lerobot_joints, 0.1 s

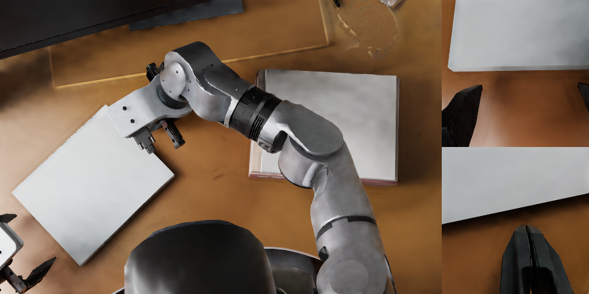R joints -70 -12 58 37 1 20 69, 273 60 22, -19 44 -88, 92 38 -1, 0. L joints 33 51 24 -8 -14 0 -66, 139 251 24, 38 -55 -74, -82 -57 0, 81. Camera 77 -14 965, 16 -3 -99, -17 -99 0
{"right_j1.pos": -69.8, "right_j2.pos": -11.7, "right_j3.pos": 58.2, "right_j4.pos": 37.3, "right_j5.pos": 0.9, "right_j6.pos": 20.0, "right_j7.pos": 69.0, "right_grip.pos": 0, "left_j1.pos": 32.7, "left_j2.pos": 50.8, "left_j3.pos": 23.9, "left_j4.pos": -7.9, "left_j5.pos": -14.1, "left_j6.pos": -0.1, "left_j7.pos": -65.8, "left_grip.pos": 99}

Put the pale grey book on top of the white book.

{"right_j1.pos": -68.8, "right_j2.pos": -10.1, "right_j3.pos": 58.8, "right_j4.pos": 39.6, "right_j5.pos": 0.4, "right_j6.pos": 18.4, "right_j7.pos": 67.5, "right_grip.pos": 0, "left_j1.pos": 31.0, "left_j2.pos": 49.8, "left_j3.pos": 21.0, "left_j4.pos": -6.4, "left_j5.pos": -12.6, "left_j6.pos": -0.7, "left_j7.pos": -64.5, "left_grip.pos": 100}
